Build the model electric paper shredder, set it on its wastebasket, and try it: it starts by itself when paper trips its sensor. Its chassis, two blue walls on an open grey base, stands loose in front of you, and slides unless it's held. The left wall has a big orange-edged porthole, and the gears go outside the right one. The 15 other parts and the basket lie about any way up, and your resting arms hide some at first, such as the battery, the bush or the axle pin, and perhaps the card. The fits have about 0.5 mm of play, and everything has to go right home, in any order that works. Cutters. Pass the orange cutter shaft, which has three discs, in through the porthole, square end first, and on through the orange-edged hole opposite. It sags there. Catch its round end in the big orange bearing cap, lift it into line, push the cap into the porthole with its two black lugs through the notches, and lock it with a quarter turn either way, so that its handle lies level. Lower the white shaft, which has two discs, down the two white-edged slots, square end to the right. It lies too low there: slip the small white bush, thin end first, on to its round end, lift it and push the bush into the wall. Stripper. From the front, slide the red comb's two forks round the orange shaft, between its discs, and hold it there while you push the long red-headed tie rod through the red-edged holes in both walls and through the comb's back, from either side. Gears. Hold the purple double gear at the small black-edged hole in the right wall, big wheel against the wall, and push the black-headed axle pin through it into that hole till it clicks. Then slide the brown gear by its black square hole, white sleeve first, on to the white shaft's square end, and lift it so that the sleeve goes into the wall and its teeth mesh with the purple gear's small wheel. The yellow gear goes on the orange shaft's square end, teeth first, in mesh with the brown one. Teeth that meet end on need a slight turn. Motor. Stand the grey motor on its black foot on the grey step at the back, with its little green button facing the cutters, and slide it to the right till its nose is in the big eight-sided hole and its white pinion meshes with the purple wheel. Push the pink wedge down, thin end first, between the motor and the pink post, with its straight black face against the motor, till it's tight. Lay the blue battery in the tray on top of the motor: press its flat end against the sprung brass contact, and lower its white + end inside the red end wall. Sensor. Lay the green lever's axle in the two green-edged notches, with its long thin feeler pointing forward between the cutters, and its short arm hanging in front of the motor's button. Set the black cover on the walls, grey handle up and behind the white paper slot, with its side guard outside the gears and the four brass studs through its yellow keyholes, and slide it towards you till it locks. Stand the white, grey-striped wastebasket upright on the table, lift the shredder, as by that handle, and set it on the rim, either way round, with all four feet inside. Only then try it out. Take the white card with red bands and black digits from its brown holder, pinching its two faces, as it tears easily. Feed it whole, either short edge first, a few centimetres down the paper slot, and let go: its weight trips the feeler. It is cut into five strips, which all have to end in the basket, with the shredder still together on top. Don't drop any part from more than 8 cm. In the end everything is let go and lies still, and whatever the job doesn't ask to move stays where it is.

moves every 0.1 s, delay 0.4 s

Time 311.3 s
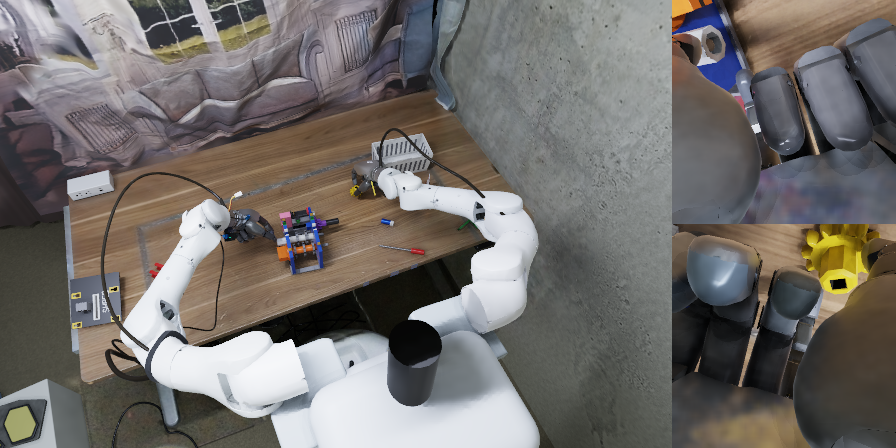C557 R517805489484599501497500400034e597715396 L450789428558573465467561572032e409716325

R500501499500500500465
R500501499500500500486
R500501499500500500486
R500501499500500500486
hold
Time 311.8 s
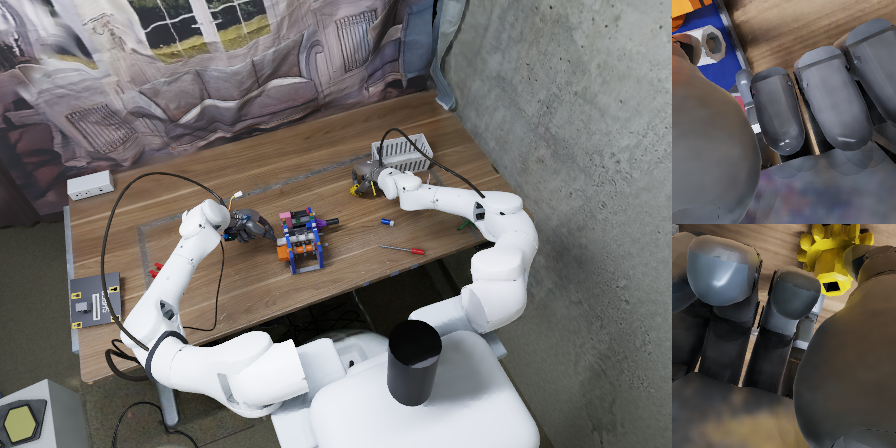C557 R517805489483599501497500400017e597715396 L450789428558573465467561572032e409716325

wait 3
R501488500 L502482500501500500540
R501476500 L505465499501500500540
R499468499496504503490 L506453500502500501540
R496466496491509505490 L506451500502500502525
R496473494490510506490 L509455499502501502513
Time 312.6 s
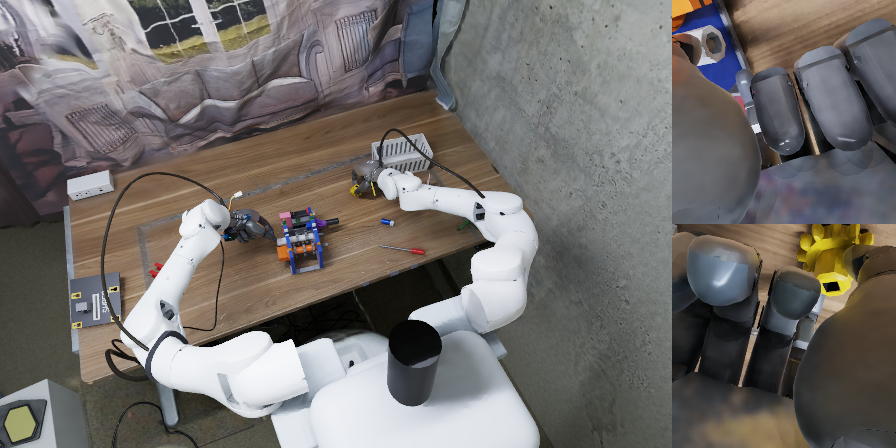C557 R517804488484599500497500400017e597714396 L450788427558573464467561572052e408715325

R496477494492509506490 L512458499503501502500
R498483494492508504490 L512464498503501501500
R498485492491508504490 L520472495505501503500
R497484491491509506490 L528479492507501505500
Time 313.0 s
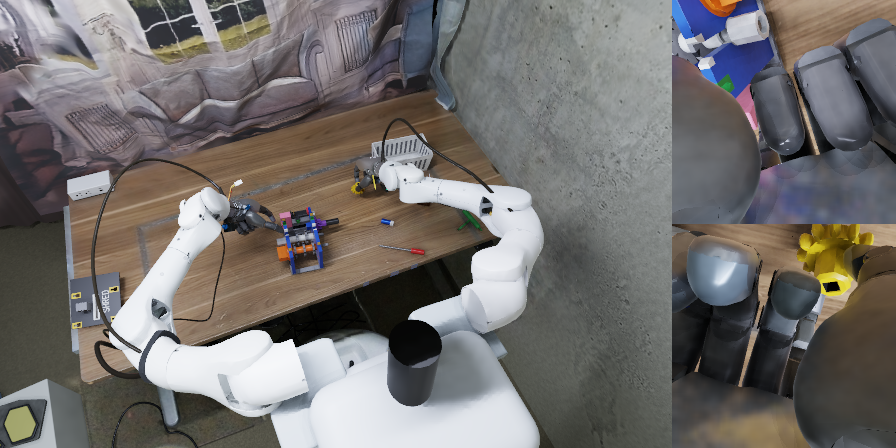C557 R517795485479597491488488401017e600710397 L453771426557574466466560573092e405710324

R497485493493508505490 L528486491506502504500
R499488493493508504490 L527503491506502504500
R498490491491508505490 L526517492506501505500
R497490491492508505490 L531523487505502504500
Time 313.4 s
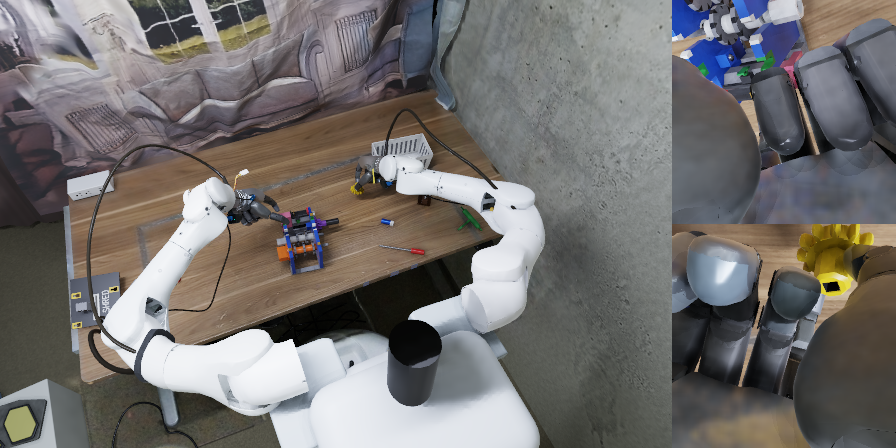C557 R517791480471594481478474406017e601708397 L461760425554579471464553576093e404707323

R498490491492508505490 L534523486504502503500
R497490489491509505490 L535522486504501503500
R497491491492508504490 L534520487503502503500
R497491489490509505490 L523512490
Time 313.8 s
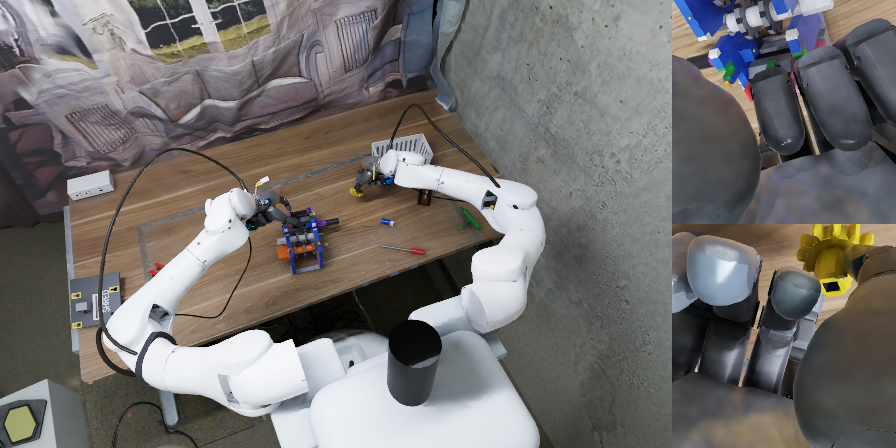C557 R517788475463589473469461413017e601708398 L470763423548585478461543581093e405710323

R497492485488511506490 L510504495
R498492484487513507490 L502500499
R497493485487513507490
R498494485487513507490
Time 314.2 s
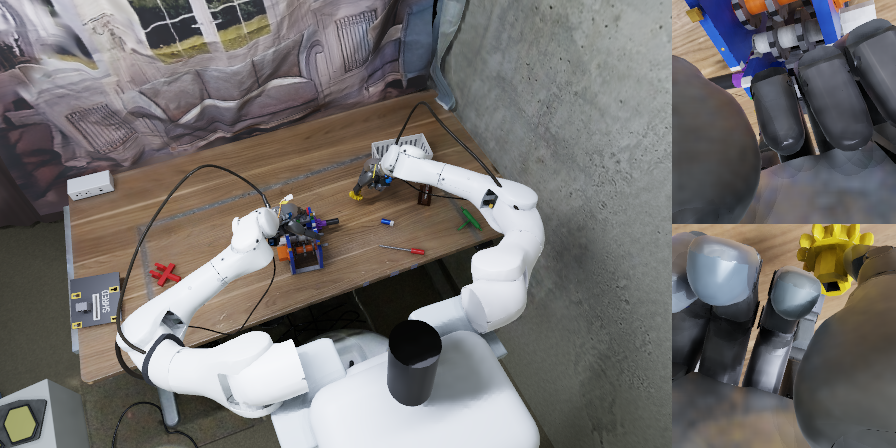C557 R516786470454582466462447424017e600709397 L480769419544588481461538584093e407715323

R498495485487513507490
R498496484487513507490
R498497484487513507490e501507496
R498499484487513507490e503505496
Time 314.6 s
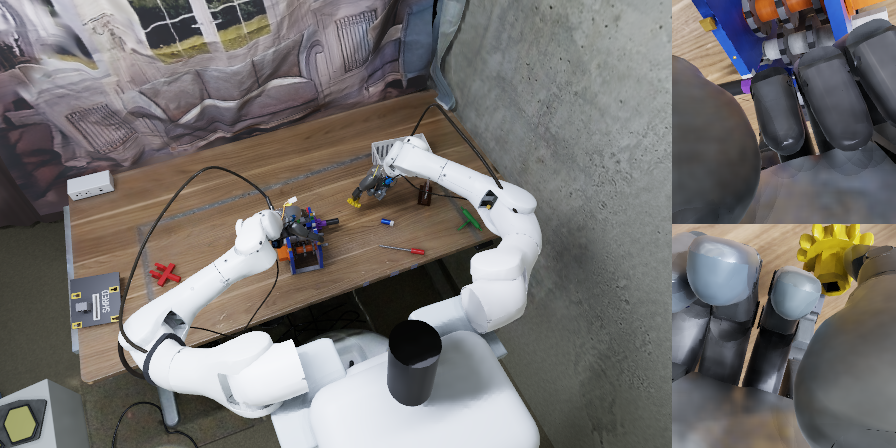C557 R515785461441570459456430443017e600711397 L480769419544588481461538584093e408716323

R502500487488514505490
R501502487487514505490
R499503485487513506490
R499504486487513506490
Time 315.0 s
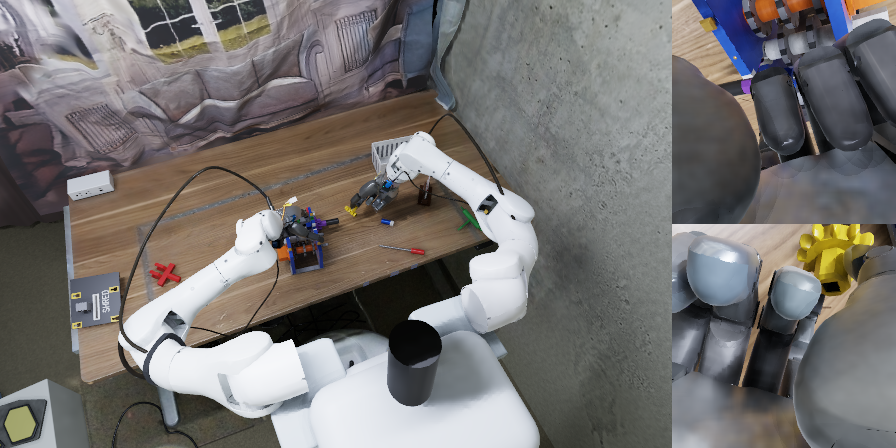C557 R513785452428555458456417466017e599715395 L481769419544588481461538584093e408716324

R499505485487513506490
R498506484486513506490e513502492
R498508484486514506490e517496493
R501512485487513504490
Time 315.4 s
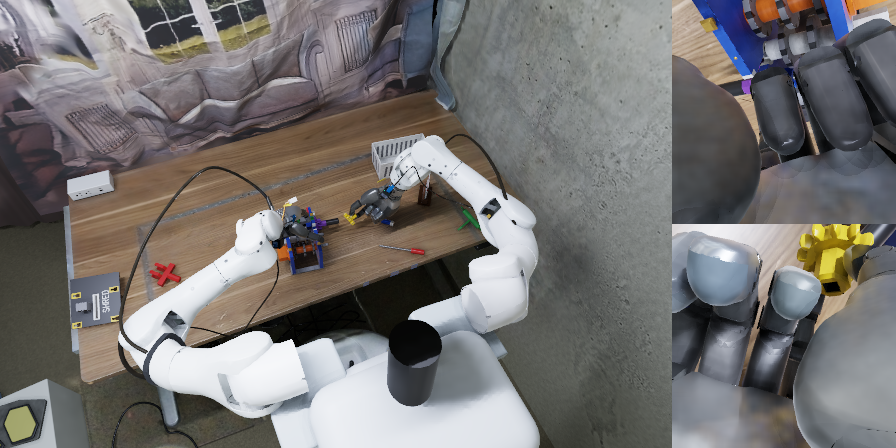C557 R512786445417541463459409491017e601718392 L481769419544588481461538584093e408716324

R499513483487512504490
R495512482487512505490
R495512484487513505490
R498509490492508503490e508499495
